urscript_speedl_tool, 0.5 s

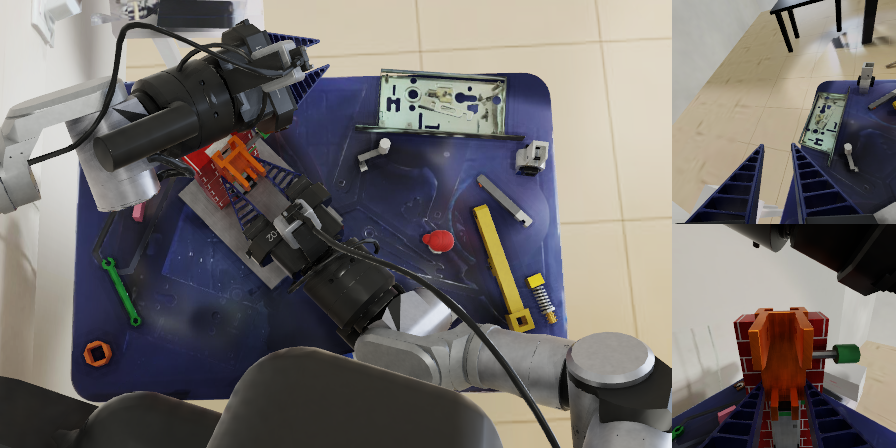R -119 993 252, -71 -1 71, 71 1 71, 38. L -22 917 370, 74 44 50, 37 34 -86, 29. Camera 1166, 0 98 18, 100 0 0

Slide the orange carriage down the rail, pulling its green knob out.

speedl(in_tool([0.000, 0.000, 0.000, 0.00, 0.00, 0.00]), a=5) # right
rq_move(255) # right
speedl(in_tool([-0.061, -0.014, -0.046, -0.37, -0.56, 0.07]), a=5) # left
rq_move(181) # left
